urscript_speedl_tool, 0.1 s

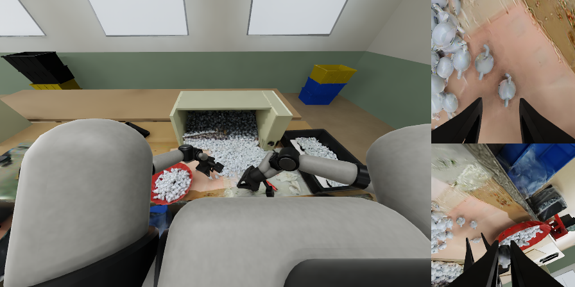R 107 522 240, -58 82 -2, -46 -35 -81, 11. L -35 627 362, 25 96 -13, -52 2 -85, 34. Base. Camera 678, 0 72 69, 100 0 0

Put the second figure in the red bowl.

speedl(in_tool([-0.012, -0.008, -0.010, 0.02, -0.01, -0.03]), a=5) # right
rq_move(255) # right
speedl(in_tool([-0.007, 0.005, 0.005, 0.00, 0.00, 0.00]), a=5) # left
rq_move(158) # left
set_base([0.000, 0.000, 0.00])
